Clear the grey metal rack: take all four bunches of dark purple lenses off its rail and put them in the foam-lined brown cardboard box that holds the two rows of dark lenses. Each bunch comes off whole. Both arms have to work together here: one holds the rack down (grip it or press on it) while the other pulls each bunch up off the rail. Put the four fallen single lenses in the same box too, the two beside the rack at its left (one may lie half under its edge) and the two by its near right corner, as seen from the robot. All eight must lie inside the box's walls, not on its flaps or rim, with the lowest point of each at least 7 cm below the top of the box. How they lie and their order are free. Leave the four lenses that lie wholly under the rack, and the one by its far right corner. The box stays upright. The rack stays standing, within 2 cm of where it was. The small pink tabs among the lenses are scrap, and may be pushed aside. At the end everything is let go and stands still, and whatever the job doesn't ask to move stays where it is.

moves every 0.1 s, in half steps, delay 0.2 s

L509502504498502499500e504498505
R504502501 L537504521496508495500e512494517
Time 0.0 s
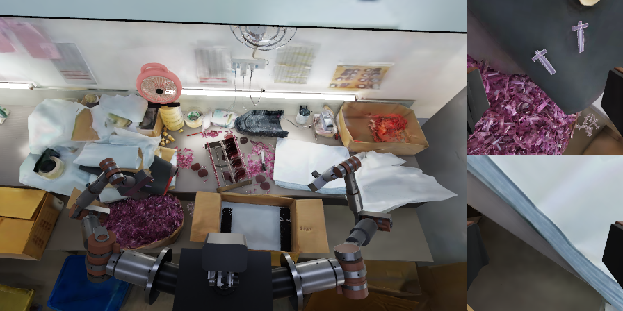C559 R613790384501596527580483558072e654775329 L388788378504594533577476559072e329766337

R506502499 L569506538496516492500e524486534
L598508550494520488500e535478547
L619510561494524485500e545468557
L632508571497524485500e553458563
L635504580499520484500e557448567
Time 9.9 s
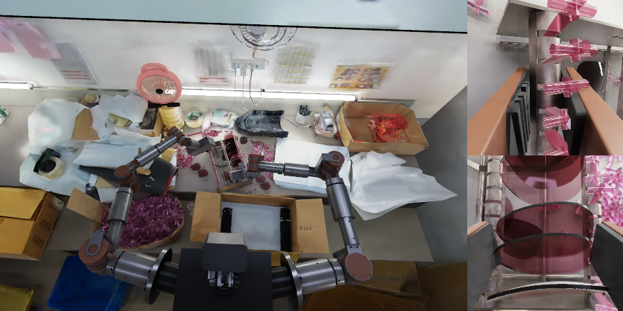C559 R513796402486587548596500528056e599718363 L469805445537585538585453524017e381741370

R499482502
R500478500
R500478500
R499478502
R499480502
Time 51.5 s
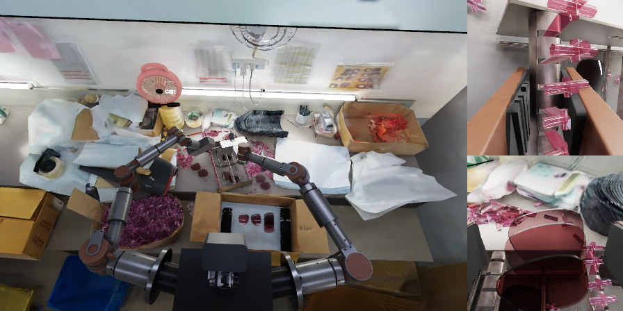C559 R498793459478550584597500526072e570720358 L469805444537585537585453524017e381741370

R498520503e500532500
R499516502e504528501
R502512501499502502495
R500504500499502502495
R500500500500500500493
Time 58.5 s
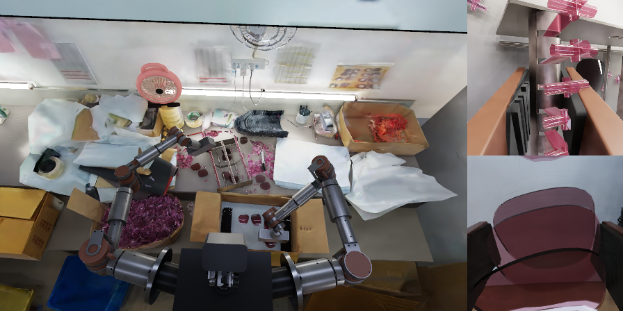C559 R553836319501600503600499492057e601725364 L469805444537585537585453524017e381741370

hold
R500512500 L500500500500500500539
R498524499 L500500500500500500539
R500514497 L500500500500500500520
R501514498
R500520500
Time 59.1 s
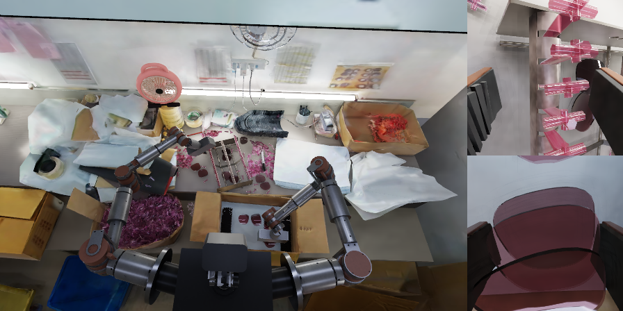C559 R553839319501600503600499492057e601728364 L469805444537585537585453524055e381741370

R501518498
R501516498
R500508500500500500515 L497490498500502500516
R500502500499500502515 L493482492500502500516
R500500500500500500505e494488501 L492482491
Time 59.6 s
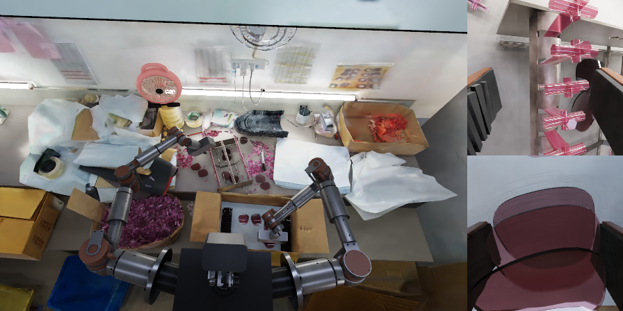C559 R553843320501600503600500492067e600730363 L469805444537585537585453524068e380741370

Re487488500 L492482494
L494484495
L495486496
L497492498
R500488500 L498484499
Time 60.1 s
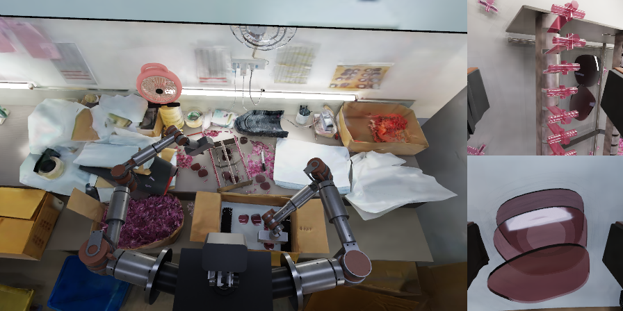C559 R553843319501600503600499492072e599729364 L467801442537585537585453524071e377739371

R500476500 L500474500
R500472500 L500472503
R499472502 L500472500
R499476502 L500474500
R500490503 L502488501
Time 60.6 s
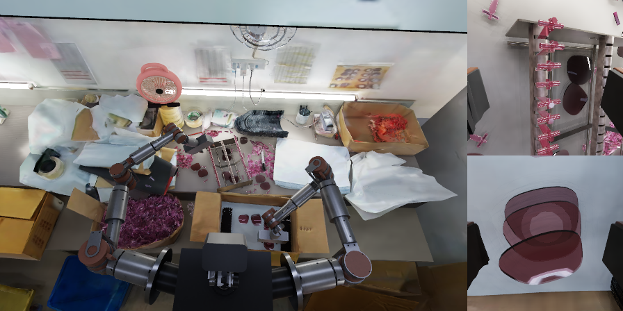C559 R553838319501600503600499492072e599726364 L466795442536585537585453524071e377736371

Re496488499
Re494490501
hold
hold
hold
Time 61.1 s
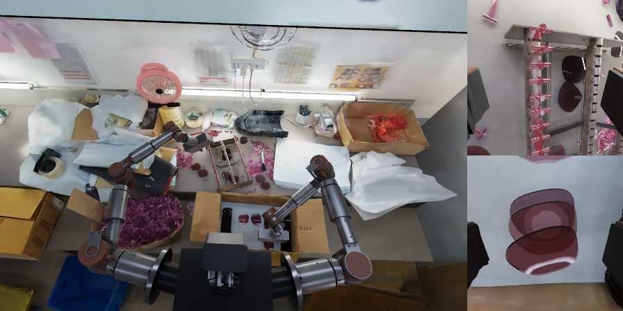C559 R553836319501600503600500492072e600721364 L467793442537585537585453524071e377735371

R497488513e507488500
R494454548507500498500e518454499
R489410587514500495500e529416495
R483368605515498497500e542386484
R479338603516496499500e552370472
R475322582510494503500e553372460
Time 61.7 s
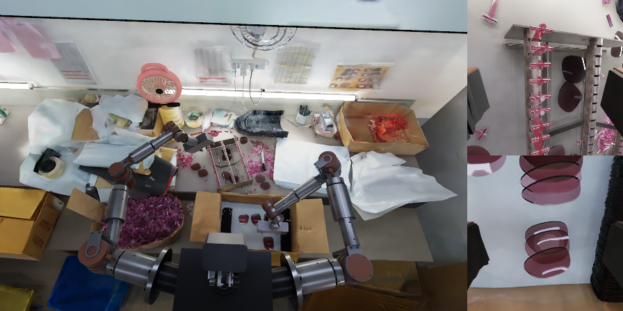C559 R551819334504599510600497494072e605707361 L467793442537585537585453524071e377735371

R476328557509490504500e550386455
R482360534508492506500e539414459
R488412516505494504500e526450472
R495466506e509480489
R499494502
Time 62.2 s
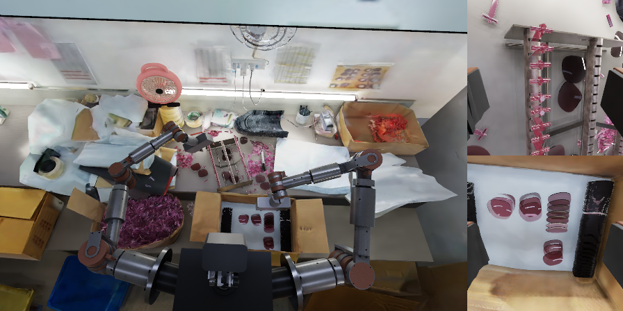C559 R546780348500599517600500500072e615683353 L467793442537585537585453524071e377735371

hold
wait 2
R498500503e502502501
R493500515e498506503
R487500530498502499500e492510507
R481500541495502496500e486514509
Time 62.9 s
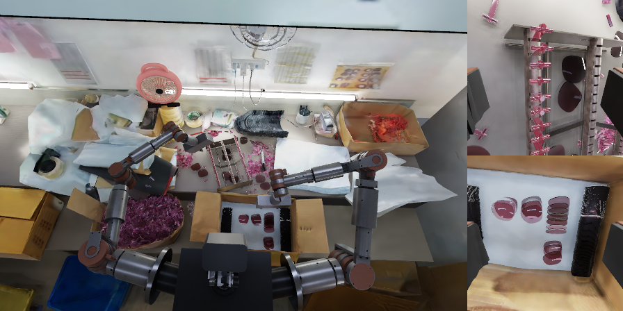C559 R546780349500599517600500501072e615682353 L467793442537585537585453524071e377735371

R477500553495502496500e483518512
R476502565492502497500e480522513
R478504571491502496500e478526516
R480506578491504496500e475530516
R482508579490504497500e473532515
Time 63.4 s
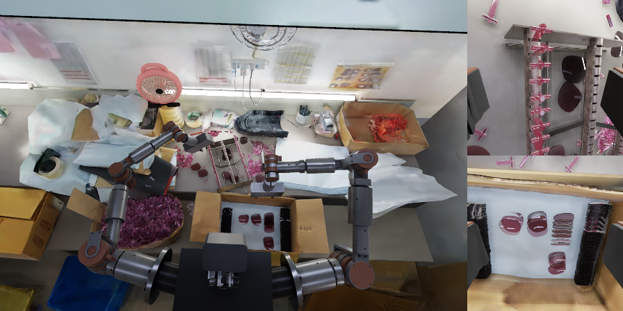C559 R540780365504599512600496500072e611687356 L467793442537585537585453524071e377735371

R488510579487502497500e473534515
R493514578486502499500e472538514
R499516574486502499500e472538514
R505518569484502501500e470538513
R509518564485502503500e471538511
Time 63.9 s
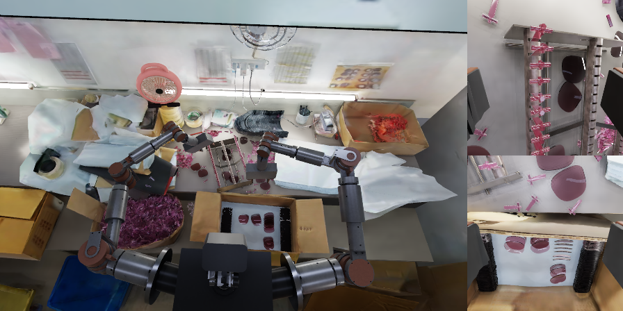C559 R538782386507600499600493500072e604696360 L467793442537585537585453524071e377735371

R511520559485502503500e473538509
R514520551486502505500e472536507
R516518542488502506500e478534506
R514518534489500504500e476530505
R514516528492502504500e479526504
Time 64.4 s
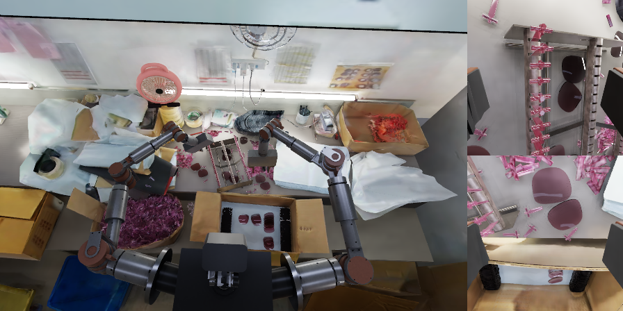C559 R541787401503599486600497500072e597705362 L467793442537585537585453524071e377735371

R511512521492502504500e486522502
R509510512495500504500e489516501
R504508505e497508500
R503502502e497504500
hold
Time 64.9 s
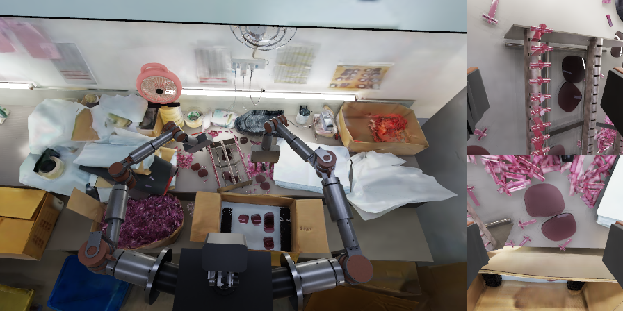C559 R543790406500598480600500500072e593710362 L467793442537585537585453524071e377735371

hold
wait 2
L498500499499498502500e502498501
L500498497497494500500e504498501
L502496494494488498500e507500500
L503496490490482497500e512500501
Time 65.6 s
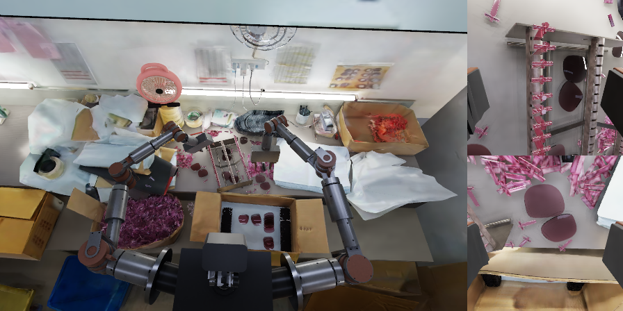C559 R543790406500598480600500500072e593711362 L466793442536586537585454526071e377735371

L503496487485478496500e516498502
L502494484482474497500e519498502
L502492481481470498500e522498501
L504492478481468498500e523500503
L502492474480464497500e524500501
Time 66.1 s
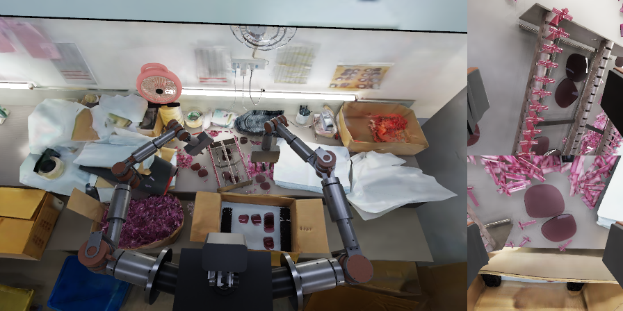C559 R543790406500598480600500500072e593711362 L466792438530590531574458552071e381735372

L502490471478460499500e524500501
L499490469478458499500e527498501
L500490467478458499500e527500501
L498490466479456501500e530498500
L498488463479456504500e530498500
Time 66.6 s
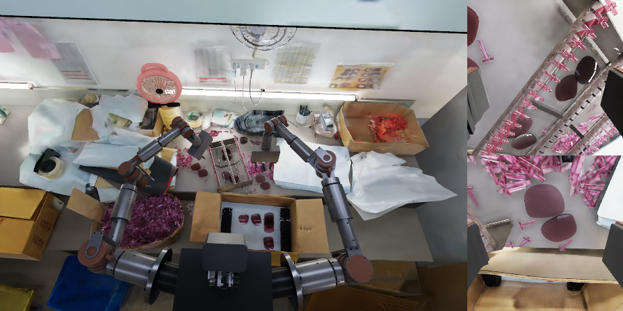C559 R543790406500598480600500500072e593711362 L466790430520596522546471584071e389734372

L495488464481456505500e530498500
L498488463482458504500e526500499
L497488465484460505500e524500498
L496488466485462506500e524500498
L499490469488466506500e521500499
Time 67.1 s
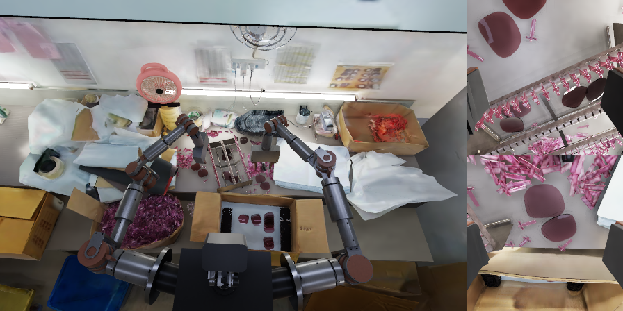C559 R543790406500598480600500500072e593711362 L464787420508599510506490599071e396734372

L497490470490470507500e518500499
L497490475491474506500e516500499
L497494480492478504500e511500499
L498496486495486504500e508500499
L499496492499492502500e506500499
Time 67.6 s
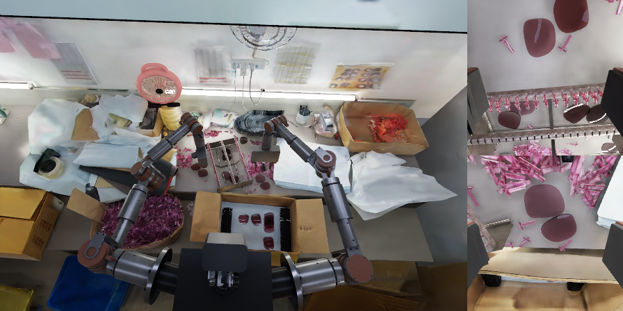C559 R543790406500598480600500500072e593711362 L463784412501600501478499598071e401734371

Le500500500
hold
hold
hold
hold
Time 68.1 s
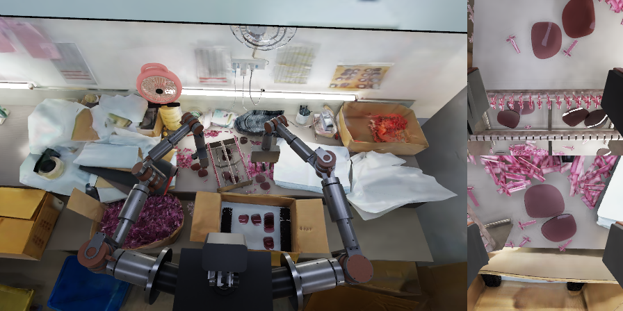C559 R543790406500598480600500500072e593711362 L463784411500600500475500597071e402734371

R500510497 L500512500500500500495
R498518496 L500524500500500500495
R501520496 L500528500499500502493
R501520496 L500528500499500502493
R501520496 L497526500
R502520494 L498528499
R500522493 L500528500
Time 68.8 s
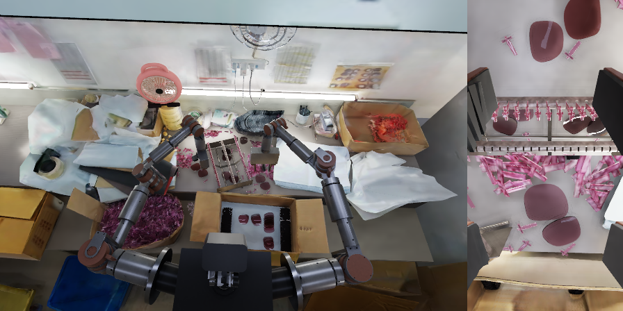C559 R543795405500598480600500501072e594713363 L463790411500600500474500597060e401737371

R501522496 L500528500
R501520496 L500528500
R499520494 L498526499
R501520496 L498526499
R501520496 L500526500
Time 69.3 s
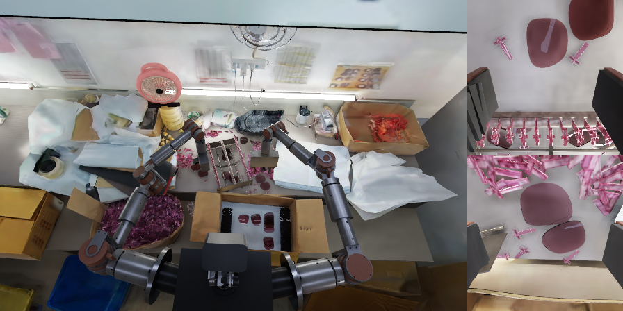C559 R543800403500598480600500500072e595715363 L463797411500600500474500597060e401742370

R501518496 L500524500
R501516496 L498522499
R501514496 L497520500
R501514496 L500518500
R500510497 L500512500
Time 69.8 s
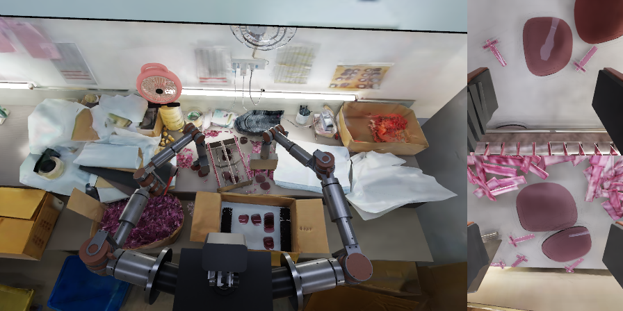C559 R543805402500598480600500500072e596718363 L463804411500600500475500597060e401745369

R500510497 L500512500
R501510498 L500512500
R501508498 L498512499
R500508497 L500512500
R500508497 L500510500
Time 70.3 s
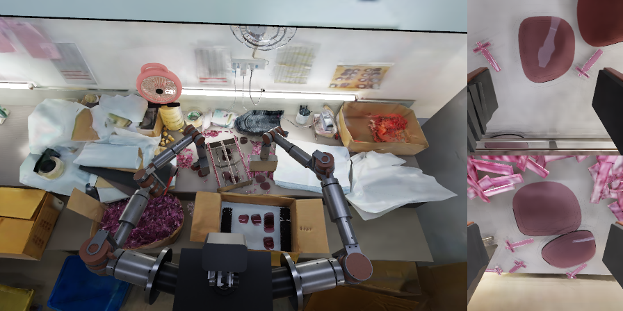C559 R543808402500598480600500500072e596719363 L463807412500600500474500597060e401746369

R501506498 L500508500
R501506498 L500508500
R501506498 L500508500
R501506498 L500506500
R500504500 L498506499
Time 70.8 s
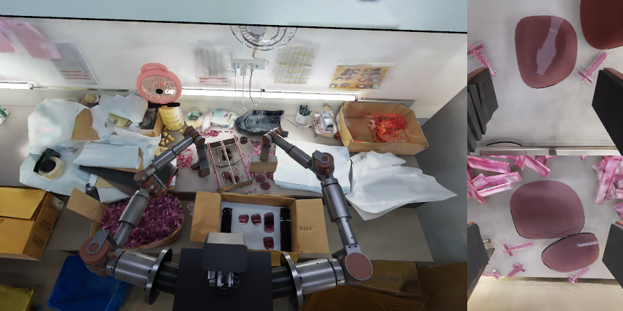C559 R543809401500598480600500500072e596720363 L463809412500600500474500597060e400748368

R500504500 L500506500
R501504498 L500506500
R501504498 L500504500
R498504499 L500504500
R500504500 L500504500
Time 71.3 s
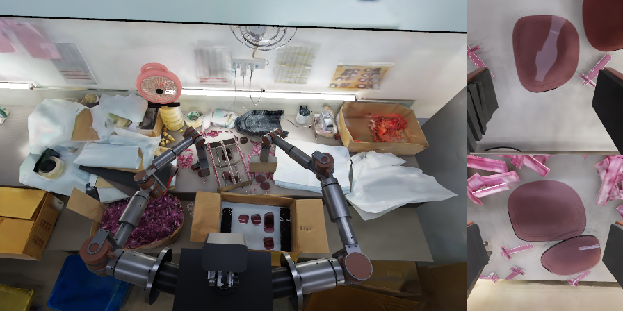C559 R543810401500598480600500500072e596720363 L463811412500600500474500597060e400748368

R501504498 L500506500
L500506500
R500504500 L500504500
R500504500 L500504500
R500504497 L500506500
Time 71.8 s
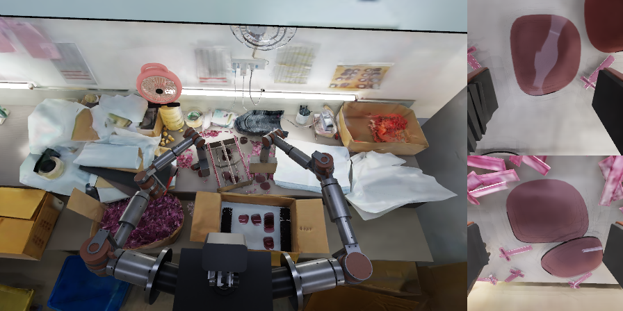C559 R543811401500598480600500500072e597721363 L463812412500600500474500597060e400749368

L500504500
hold
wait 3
R501510498 L500512500
R502522497 L500524500
R502518497 L498520499
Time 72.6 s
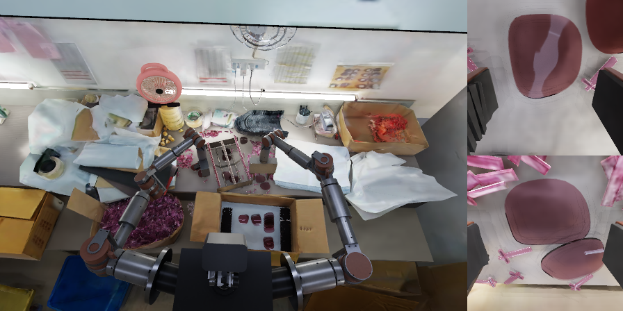C559 R543813401500598480600500500072e597722363 L463813412500600500474500597060e401750368

R501510498 L498510499
R501508498 L500506500
R501506498 L500506500
R500502500499500502495 L498504499500502500495
R500500500499500502495 L498502499500502500495
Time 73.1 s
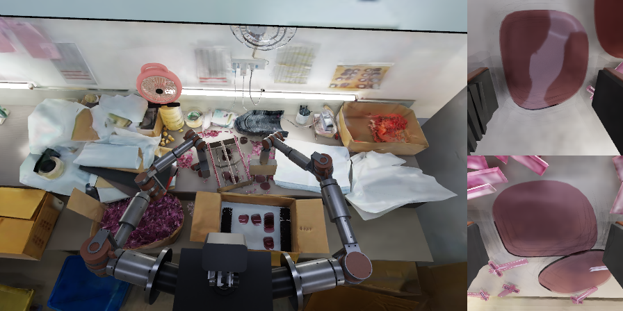C559 R543816400500598480600500500072e597723363 L463816412500600500474500597060e401751367

R498500499500500500493 L498504499500500500493
R498502499500500500493 L498502499500500500493
R500502500500498500493 L500502497500500500493
R500500500500498500493 L500502497500500500493
R498498499500498500493 L498502499500500500493
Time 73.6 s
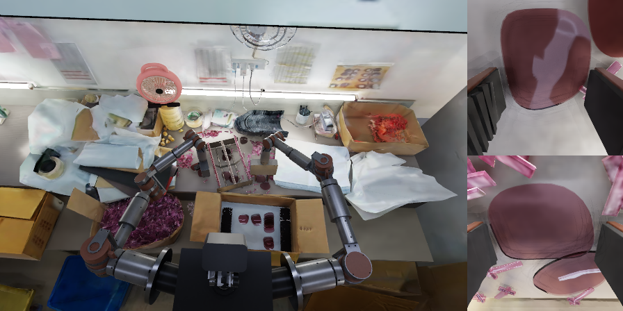C559 R544816400500598479600500499059e597724364 L462816413500600501475499597049e400751367

R500496500500500500495 L500502500500500500495
R500498500500500500495 L501502498498500499495
R499492502500500500507 L500494497497500500507
R499484504 L498486499
R501478506 L500478500
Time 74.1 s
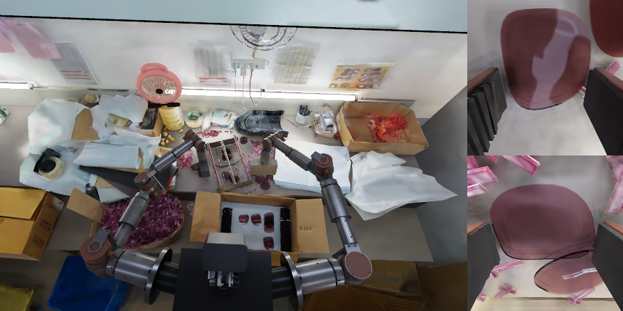C559 R544815400500598479600500500058e597723364 L462816412500600500475500597049e400750368

R501474506 L502474501
R498472506 L502472501
R500472507 L500472500
R500472507 L500472500
R499484504 L502482501
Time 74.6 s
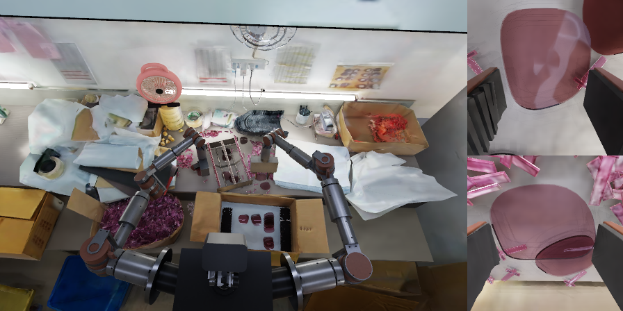C559 R544809401500598479600500500058e597720363 L462810411499600500475500597049e401748368

R499484504 L500482503
R499476504 L500476500
R498472506 L500472500
R500472507 L502472501
R500472507 L500472503
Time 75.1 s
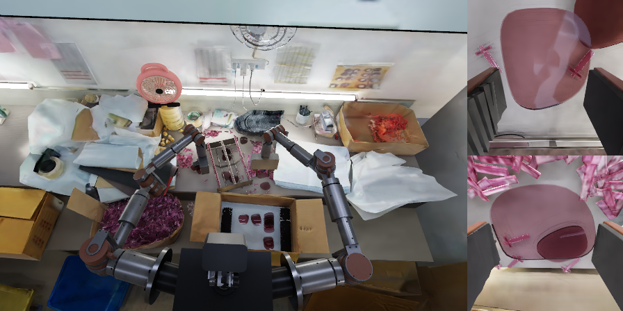C559 R544803403500598479600500500058e596717363 L462804412499600500475500597049e401745369

R499482504 L500482500
R499484504 L500482500
R499476504 L500476500
R498472506 L502472501
R500472507 L502472501
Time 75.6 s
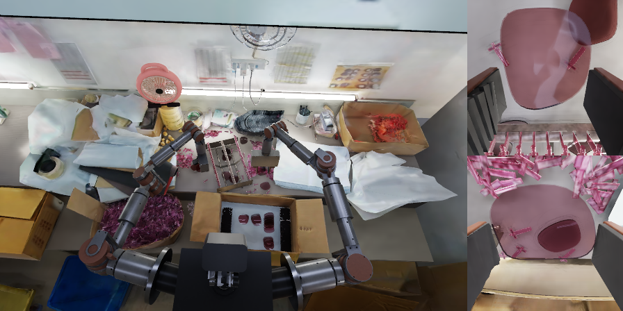C559 R544797404500598479600500500058e595714363 L462798412499600500475500597049e401742370

R500472507 L502472501
R499484504 L500482500
R499496502 L500494500
hold
hold
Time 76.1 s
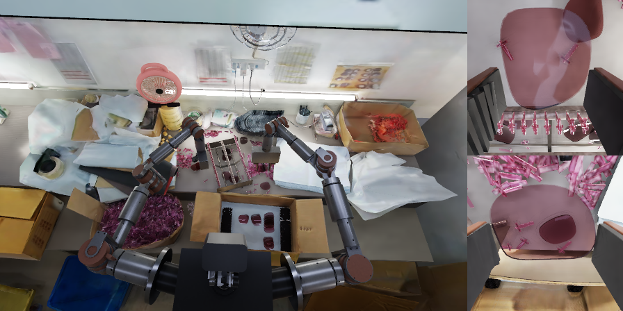C559 R544792406500598480600500500058e594711363 L462792412499600500475500597049e401739371

hold
R500498497e502498501
R496498492e506496499
R495496486504500498500e510490500
R495494481505500496500e518484499
R492490471505498496500e520482497
R491490466507500498500e527478498
